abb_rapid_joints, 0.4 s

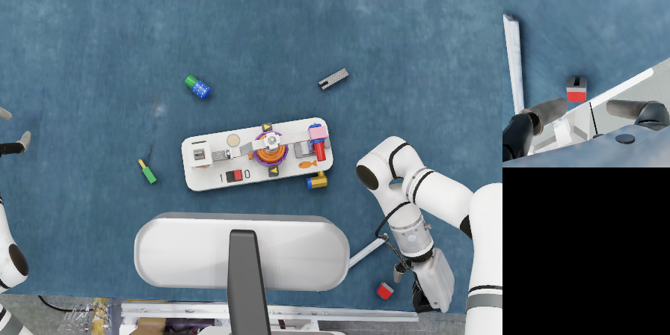R joints 65 -99 27 -60 104 109 -30, 129 -265 73, -17 20 -97, -65 -76 -4, 36, tips -2 91 129, -16 123 152, -14 79 81, -30 80 71, -46 83 61. L joints -65 -51 33 -114 14 67 -23, 406 456 220, 51 -49 -71, 70 71 1, 39, tips 0 87 128, 20 123 148, 18 80 82, 34 81 71, 54 79 71. Camera 199 41 1120, 15 0 -99, 1 -100 0
T_ROB_R: MoveAbsJ [65.5,-98.7,27.0,-60.0,104.4,109.5,-30.4], vmax, fine, tool0;
T_ROB_R: g_MoveTo 36.4;
T_ROB_R: Set_thumb [-2.1,90.9,128.8];
T_ROB_R: Set_index [-15.8,122.6,152.0];
T_ROB_R: Set_middle [-13.9,79.2,80.8];
T_ROB_R: Set_ring [-30.3,79.7,70.6];
T_ROB_R: Set_little [-45.9,83.1,61.0];
T_ROB_L: MoveAbsJ [-64.6,-51.4,33.4,-113.9,14.3,66.6,-23.0], vmax, fine, tool0;
T_ROB_L: g_MoveTo 39.2;
T_ROB_L: Set_thumb [0.4,87.3,128.3];
T_ROB_L: Set_index [20.1,123.2,148.5];
T_ROB_L: Set_middle [18.0,79.6,81.5];
T_ROB_L: Set_ring [33.5,80.8,70.6];
T_ROB_L: Set_little [54.3,79.0,70.8];

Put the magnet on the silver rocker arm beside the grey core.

T_ROB_R: MoveAbsJ [68.0,-102.7,23.9,-54.9,106.3,110.0,-31.4], vmax, fine, tool0;
T_ROB_R: g_MoveTo 42.7;
T_ROB_R: Set_thumb [-2.0,91.3,128.3];
T_ROB_R: Set_index [-15.9,121.9,151.9];
T_ROB_R: Set_little [-45.9,83.1,61.1];
T_ROB_L: MoveAbsJ [-64.6,-51.4,33.5,-113.8,14.3,66.5,-23.0], vmax, fine, tool0;
T_ROB_L: g_MoveTo 45.1;
T_ROB_L: Set_thumb [0.2,87.7,127.9];
T_ROB_L: Set_index [20.1,122.7,148.3];
